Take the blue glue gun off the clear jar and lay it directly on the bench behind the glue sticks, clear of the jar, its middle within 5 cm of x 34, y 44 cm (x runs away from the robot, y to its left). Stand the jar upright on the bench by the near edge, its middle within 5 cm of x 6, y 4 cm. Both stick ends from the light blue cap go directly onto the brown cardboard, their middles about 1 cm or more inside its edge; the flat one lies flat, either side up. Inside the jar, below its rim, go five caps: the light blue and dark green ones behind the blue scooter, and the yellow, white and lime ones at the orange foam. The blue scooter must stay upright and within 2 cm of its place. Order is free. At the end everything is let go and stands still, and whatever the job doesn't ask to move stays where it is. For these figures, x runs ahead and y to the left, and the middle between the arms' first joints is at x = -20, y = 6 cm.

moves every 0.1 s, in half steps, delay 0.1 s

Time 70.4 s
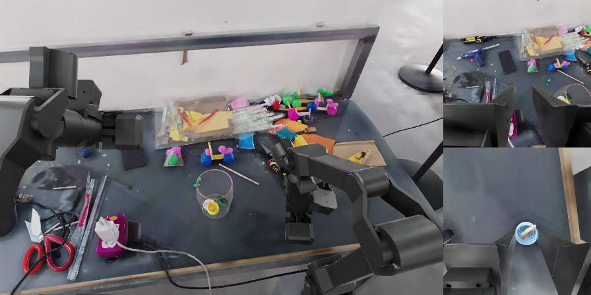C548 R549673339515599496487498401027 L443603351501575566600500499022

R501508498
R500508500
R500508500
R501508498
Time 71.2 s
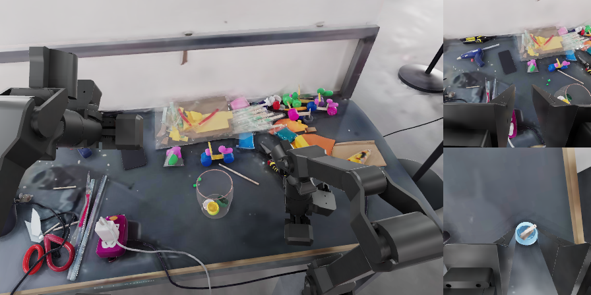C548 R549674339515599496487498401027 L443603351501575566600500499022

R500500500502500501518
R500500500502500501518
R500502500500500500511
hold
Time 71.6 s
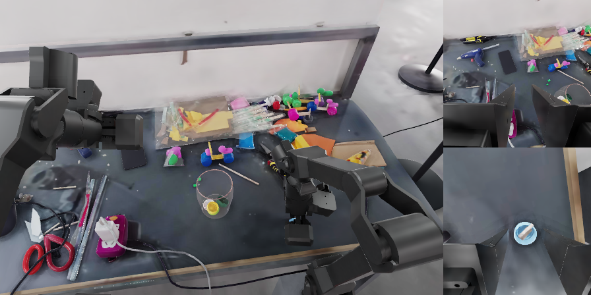C548 R549674339514599497487499401046 L443603351501575566600500499022

hold
hold
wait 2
R500486500486502492500
R501470498472504485500
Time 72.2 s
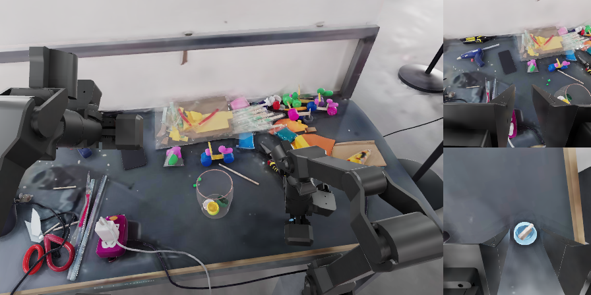C548 R549674339515599495487497401044 L443603351501575566600500499022

R501468498465504481500
R498476499465504481500
R499488502469460499500
R499496502471416520500
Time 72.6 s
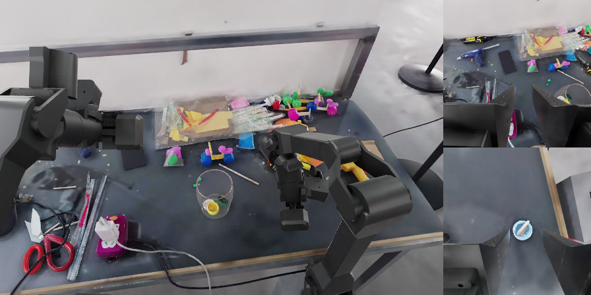C548 R548669339526593474486477404044 L443603351501575566600500499022

R501500498467392530500
R500500500469392531500
R501500498469394531500
R501500498469392531500
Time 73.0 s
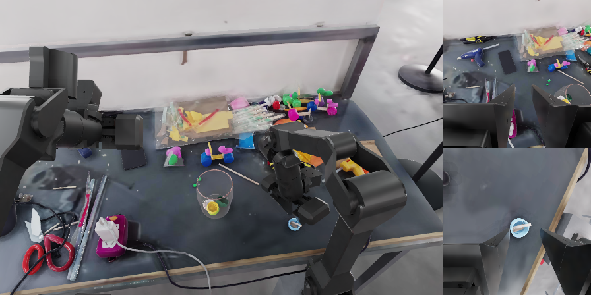C548 R548669339526593473556463426044 L443603351501575566600500499022

R500502500470392529500
R500500500470394529500
R500500500469392531500
R500500500469394531500
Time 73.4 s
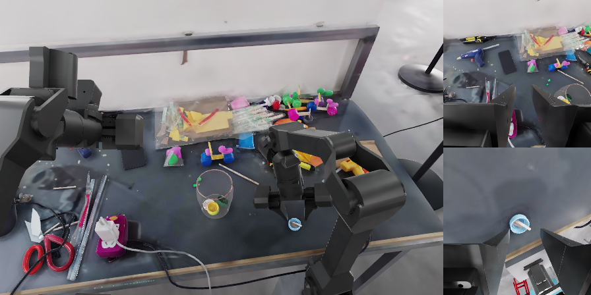C548 R548669339526593472596472494044 L443603351501575566600500499022

R500500500481436517500
R500500500494478506500
hold
hold
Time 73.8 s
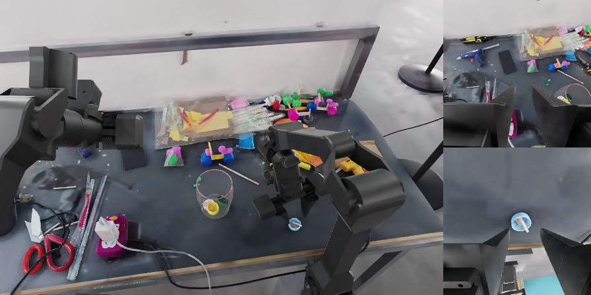C548 R548669339526592472593484532044 L443603351501575566600500499022

hold
hold
R500506500489492499500
R499510497478484499500
R501510498474480502500
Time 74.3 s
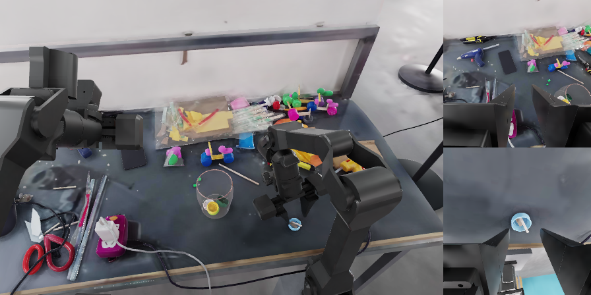C548 R548670339527591468592486536044 L443603351501575566600500499022

R502510496474480502500
R501510498475480500500
R500510500475480500500
R501510498474480502500
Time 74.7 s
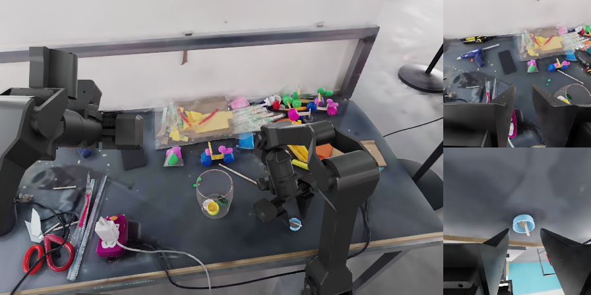C548 R548672338531584456586494550044 L443603351501575566600500499022

R501510498474480502500
R501512498484488500500
R500516500496496500500
R499510502500500500476
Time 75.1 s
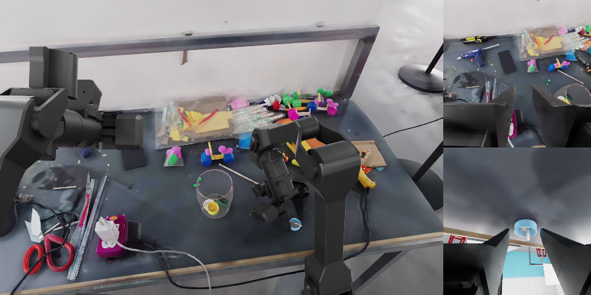C548 R549674338536578449580503560044 L443603351501575566600500499022

R500504500500500500476
R500502500500500500488
R498502499500500500494
R498500499500500500494
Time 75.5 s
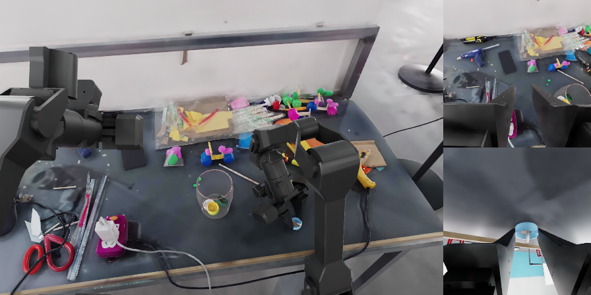C548 R549675338537578449580501560027 L443603351501575566600500499022

R498500499499500502494
R500490500
R500480500
R515468522508508502490
R532460545516516504490
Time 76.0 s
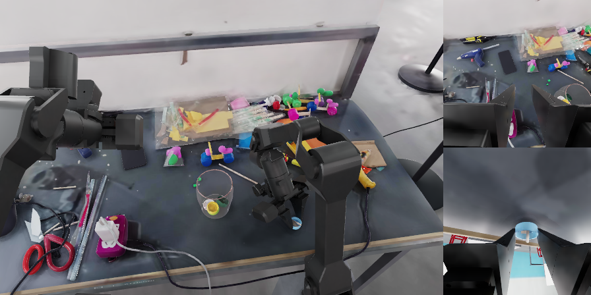C548 R549673338535578448581503559027 L443603351501575566600500499022

R540456556519522506504
R541456554518520505500
R541456554518520505500
R541456554519520506500
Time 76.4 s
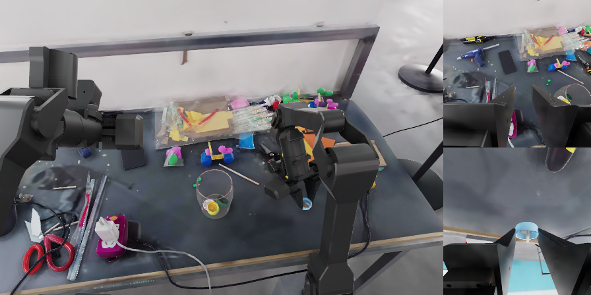C548 R556665349525585454588499547027 L443603351501575566600500499022

R525474534511512504500
R508490511
hold
hold
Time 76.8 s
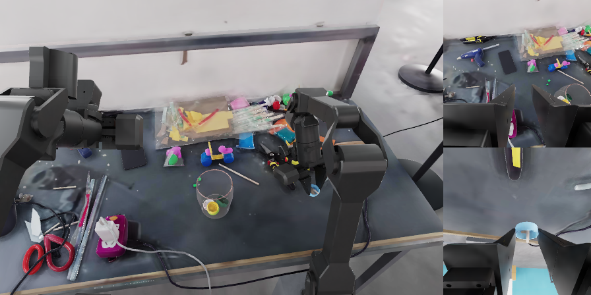C548 R560660355520588458591499541027 L443603351501575566600500499022

hold
hold
R503500506503504499500
R509500525507514499500
R517500553514530499500
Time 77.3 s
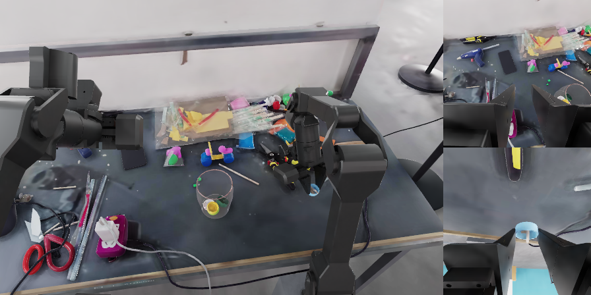C548 R561660356519589458592499539027 L443603351501575566600500499022

R527500575522544498500
R541500591526554498500
R555500599526562498500
R566500600528566499500
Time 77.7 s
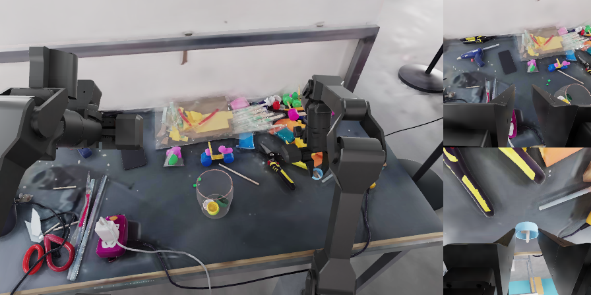C548 R567661371509594468599493508027 L443603351501575566600500499022

R575500596528566499500
R581502586527564501500
R580500574525558500500
R572502556520550502500
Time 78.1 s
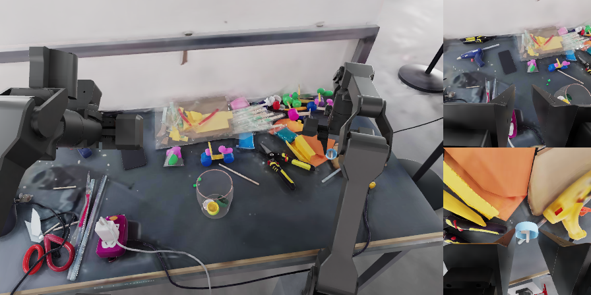C548 R582662389498599484593495462027 L443603351501575566600500499022

R556500540515538502500
R533500523509522500500
R513500509504508500500
hold
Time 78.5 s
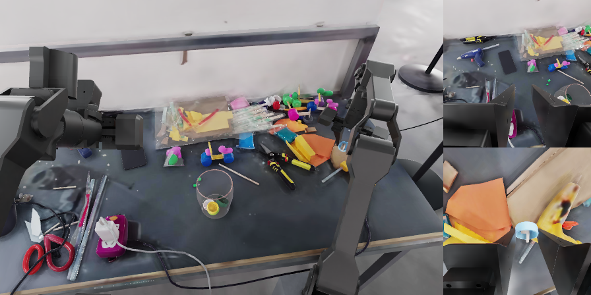C548 R592662396495600493581500442027 L443603351501575566600500499022

hold
hold
hold
R510500508504502497500
R519502515507502495500
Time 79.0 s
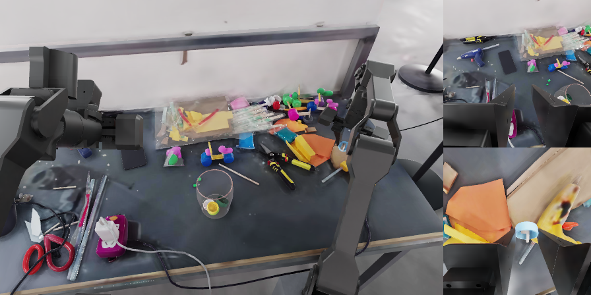C548 R592663397495600493581500442027 L443603351501575566600500499022

R523502520509502491500
R526504519509502491500
R524504518511502492500
R519502515510502494500
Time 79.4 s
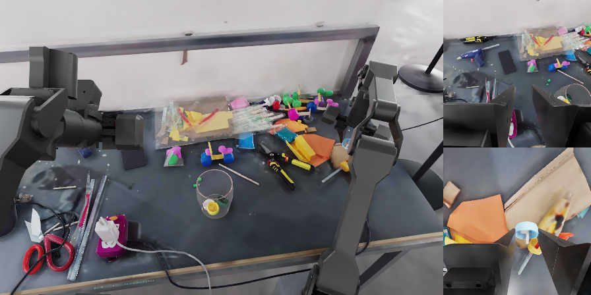C548 R597663400500600500580500440027 L443603351501575566600500499022

R517506519516500488500
R518508521524500481500
R514508517519500486500
R504504505520500484500
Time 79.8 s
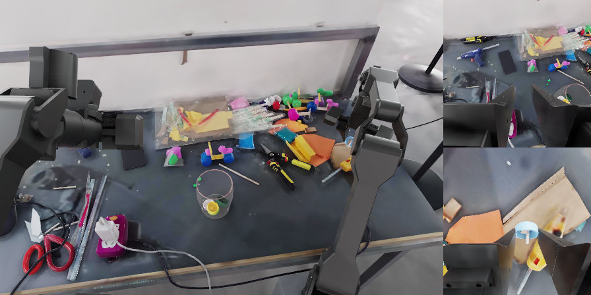C548 R600665404509599512580500440027 L443603351501575566600500499022

R499500497525500480500
R499504497531500476500
R498500499533500477500
R498502499531500476500
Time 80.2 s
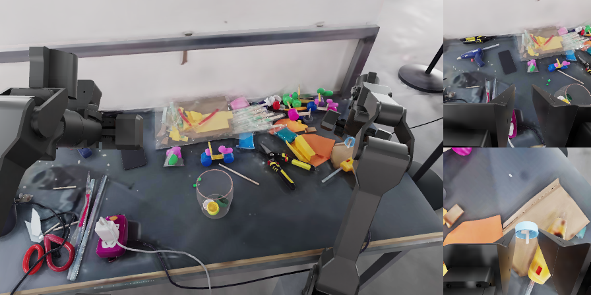C548 R600665404522593530581500441027 L443603351501575566600500499022

R498502499532500474500
R498510499529500477500
R501514498528502479500
R502512501527500481500
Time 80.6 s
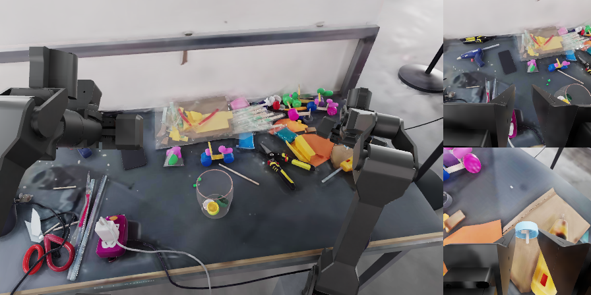C548 R600667404536580548580500441027 L443603351501575566600500499022

R502508501526500482500
R510502510519500486500
R517500519513500489500
R515498518507500495500
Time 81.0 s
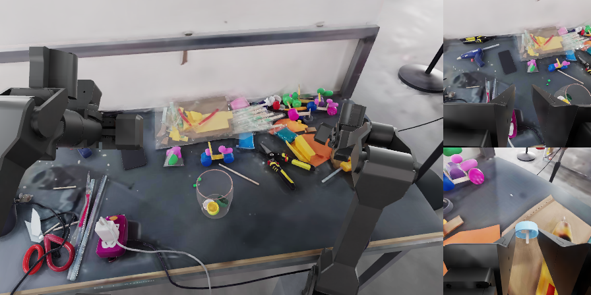C548 R601668405544567560581500441027 L443603351501575566600500499022

R518498517506500497500
R523500517506500494500
R519498515505500496500
R521498503505500496500
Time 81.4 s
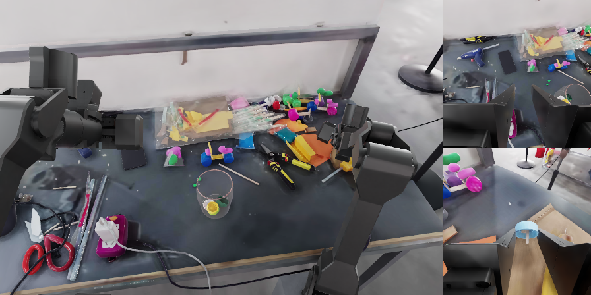C548 R605669408546562563581499441027 L443603351501575566600500499022

R528498495507500495500
R527502492510500494500
R529500493508500493500
R527500492508500493500
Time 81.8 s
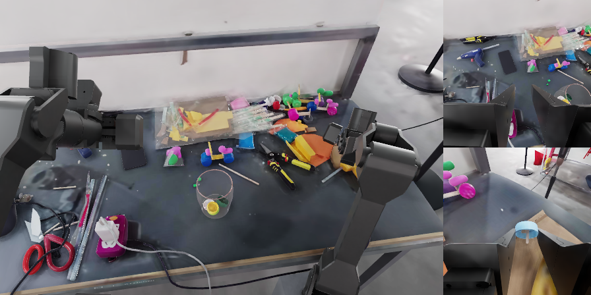C548 R610668408549557566581500441027 L443603351501575566600500499022

R524498493507500495500
R514496496511500492500
R503490499513500489500
R499494502509500491500
